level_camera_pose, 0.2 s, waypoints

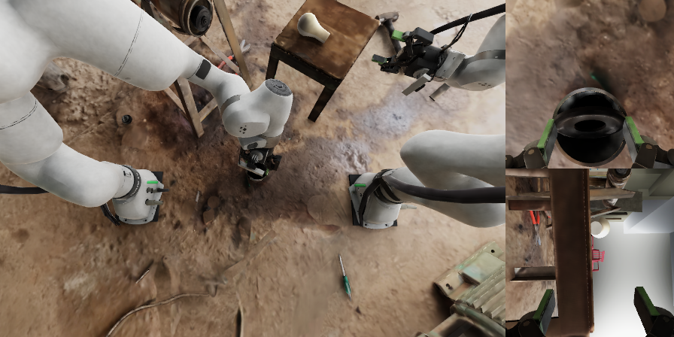R 406 535 506, -94 -2 33, 1 -100 -4, 91. L 10 722 149, -14 91 -39, -92 2 38, 79. Camera 809, -1 98 20, 100 1 0
R602634377406498533501400496091 L502681287486591461408502538079

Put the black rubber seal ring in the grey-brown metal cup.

R605640370405503531497400501091 L503682287485592464407500537068
